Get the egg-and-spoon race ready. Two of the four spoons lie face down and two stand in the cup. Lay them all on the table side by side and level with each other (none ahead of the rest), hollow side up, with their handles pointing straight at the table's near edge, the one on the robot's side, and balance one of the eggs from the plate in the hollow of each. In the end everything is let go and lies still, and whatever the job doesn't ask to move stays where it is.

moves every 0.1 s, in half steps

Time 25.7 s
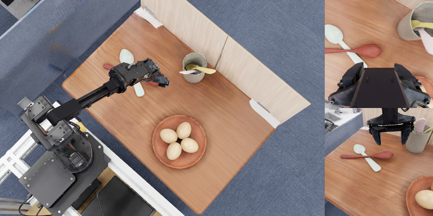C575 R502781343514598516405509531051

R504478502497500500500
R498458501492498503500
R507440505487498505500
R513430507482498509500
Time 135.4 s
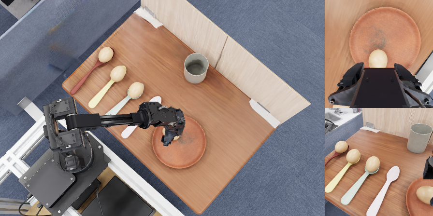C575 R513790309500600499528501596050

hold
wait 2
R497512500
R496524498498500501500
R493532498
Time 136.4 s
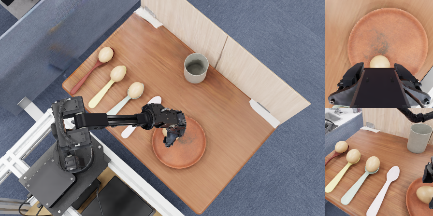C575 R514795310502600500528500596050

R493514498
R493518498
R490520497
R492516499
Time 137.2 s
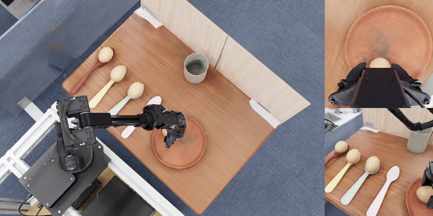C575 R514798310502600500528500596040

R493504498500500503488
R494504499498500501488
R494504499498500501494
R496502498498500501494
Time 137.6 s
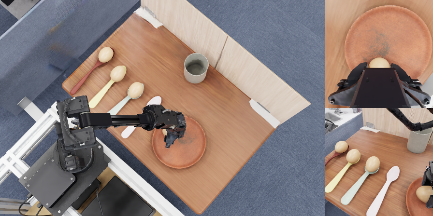C575 R514798310502600500528500596038

R497502500498498501494
R497502500500500500504
R497502500
hold
R500484500
R503468500
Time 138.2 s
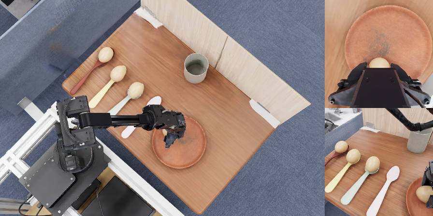C575 R514798309500600499528500596038

R503458508500494497500
R504452515501490494500
R499456518502482493500
R496466518502476493500
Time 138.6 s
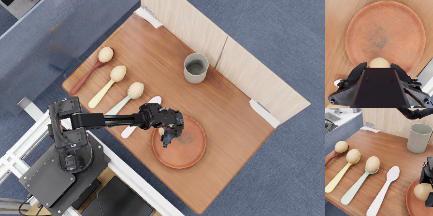C575 R511793310498600499522502598038

R495478526504468489500
R495486532505464486500
R491488535504464489500
R491488535504462489500
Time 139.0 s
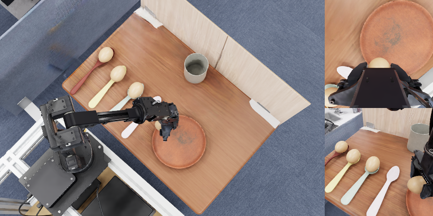C575 R509792314502600500497500600038

R491490535504462489500
R489490534505462491500
R489490534505462491500
R490490533504464489500
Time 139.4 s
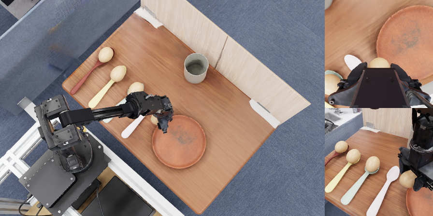C575 R506793320505600502471499596038

R489492534504464489500
R489492534505462491500
R489490534505462491500
R489490534505464491500
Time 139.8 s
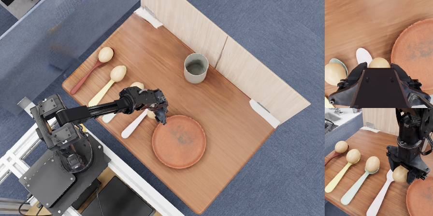C575 R503793325508600506447499585038

R487492533504464492500
R489496531504466492500
R493504526505474493500
R493510521503480495500
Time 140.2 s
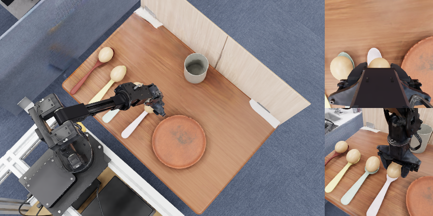C575 R501794329510599509431500572038

R495506514502488496500
R499506511502494499500
R503510508
R502512506
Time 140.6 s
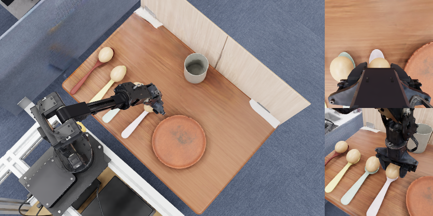C575 R500796330510599510428501570038

R501510507
R503510508
R502510506
R502506506
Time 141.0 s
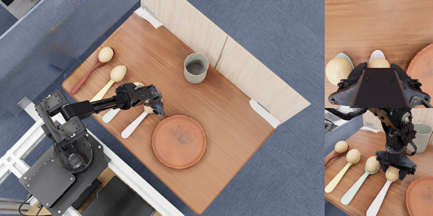C575 R501799330511599510428500570038

R502500506
R502498506
R501498507
R502498506
R501500504
R501500504
hold
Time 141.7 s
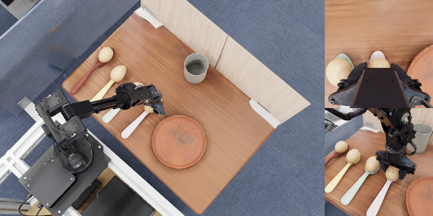C575 R501799331511599511428500569038

hold
R501500502500498500514
R498500501500498500513
R500500500500500500509
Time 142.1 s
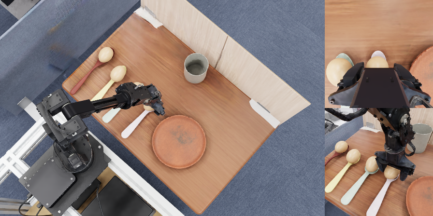C575 R500800331510599510427500569050

hold
R503496500
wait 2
R503482500
R507468502502500496500
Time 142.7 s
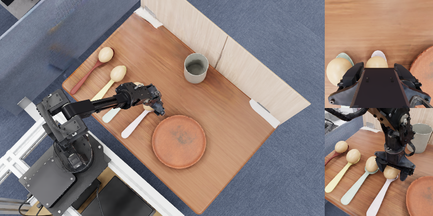C575 R500799331510599510427500569050

R506454501
R508440501
R508434501
R508430504
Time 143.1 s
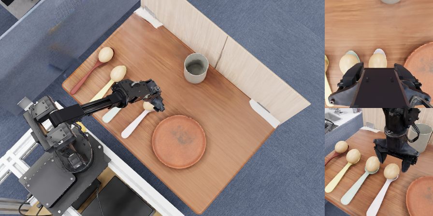C575 R500789331509599511427499569050

R514428512
R522426518
R527434525499500496500
R531440529
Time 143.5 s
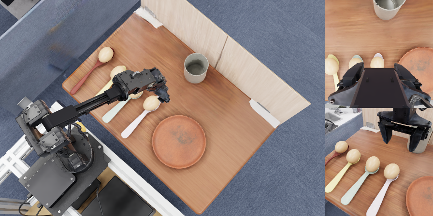C575 R504775335511599511428500569050

R527454527
R520462522
R510484510
R505496503
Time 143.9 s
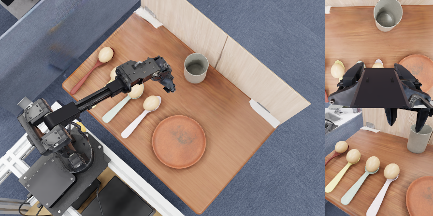C575 R507769339513598513428500569050

hold
hold
hold
hold
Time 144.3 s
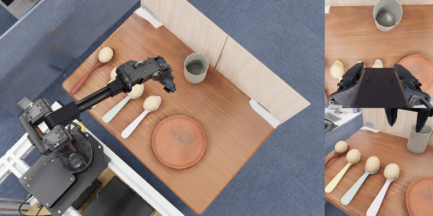C575 R508769339513598512428501569050

hold
hold
hold
hold
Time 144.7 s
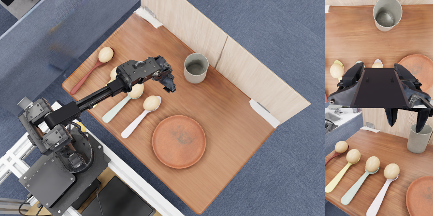C575 R508769339513599512428501569050

hold
hold
hold
hold
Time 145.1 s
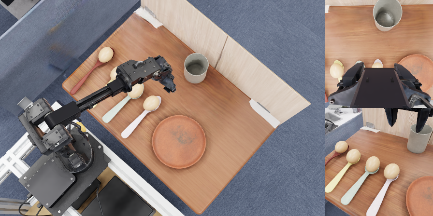C575 R508769339513599511428501569050

hold
hold
hold
hold
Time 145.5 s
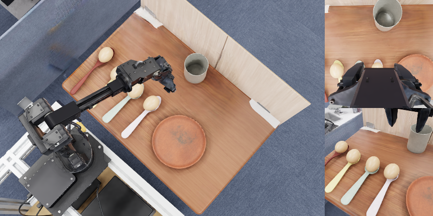C575 R508769339513599511428501569050

hold
hold
hold
hold
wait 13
done
